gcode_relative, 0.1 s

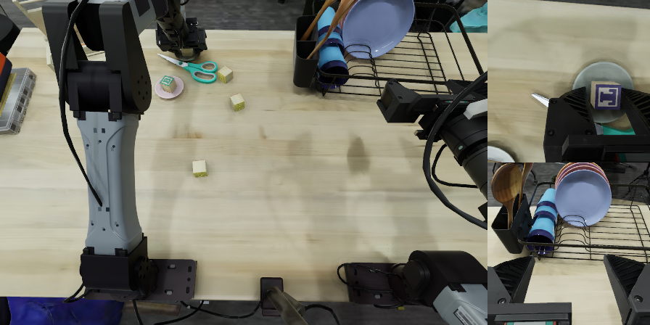R 309 -244 221, 97 1 -25, 1 -100 0, 92. L 616 233 18, 48 1 -88, 5 -100 1, 45. Camera 20 56 526, 41 1 -91, 2 -100 0

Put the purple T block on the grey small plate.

T2 G91 G1 X0.1 Y0.0 Z1.9 A0.0 B0.0 C0.0 S45.9
